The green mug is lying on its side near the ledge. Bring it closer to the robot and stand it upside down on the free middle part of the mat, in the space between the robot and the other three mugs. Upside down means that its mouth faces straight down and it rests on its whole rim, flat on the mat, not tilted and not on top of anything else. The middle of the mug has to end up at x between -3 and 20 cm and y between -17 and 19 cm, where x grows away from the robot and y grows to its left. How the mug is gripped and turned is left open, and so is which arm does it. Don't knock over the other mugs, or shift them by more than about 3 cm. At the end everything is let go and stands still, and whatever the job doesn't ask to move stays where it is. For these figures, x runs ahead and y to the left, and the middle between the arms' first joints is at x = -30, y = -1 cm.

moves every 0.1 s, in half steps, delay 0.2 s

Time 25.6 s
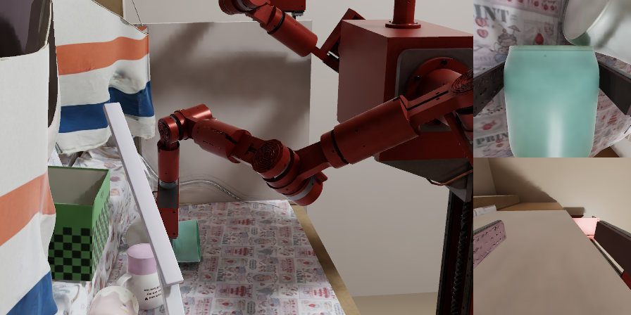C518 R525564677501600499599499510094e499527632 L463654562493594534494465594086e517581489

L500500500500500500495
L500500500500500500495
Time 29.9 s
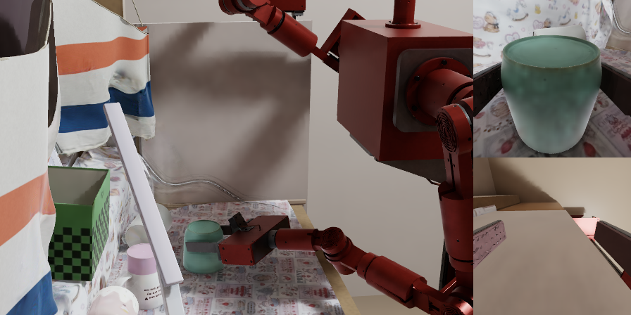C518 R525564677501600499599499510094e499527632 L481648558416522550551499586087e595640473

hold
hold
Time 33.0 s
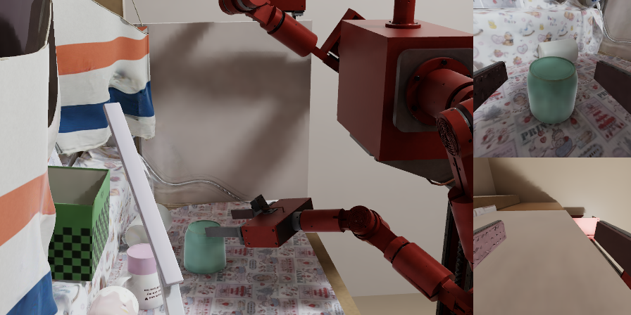C518 R525564677501600499599499510094e499527632 L492636551416524549551499586094e603640469

hold
hold
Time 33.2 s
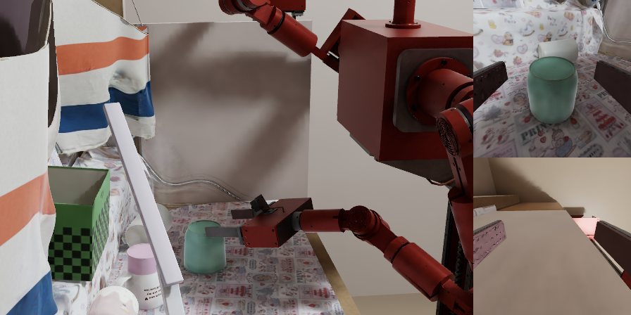C518 R525564677501600499599499510094e499527632 L492636551416524549551499586094e603640469

hold
hold
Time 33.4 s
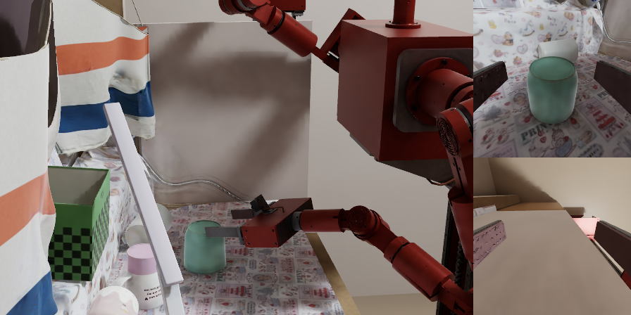C518 R525564677501600499599499510094e499527632 L492636551416524549551499586094e603640469

hold
hold
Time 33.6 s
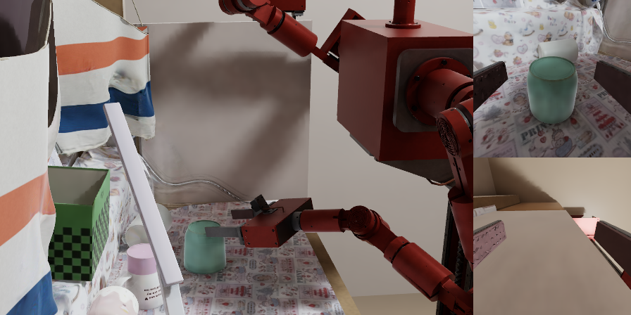C518 R525564677501600499599499510094e499527632 L492636551416524549551499586094e603640469

done
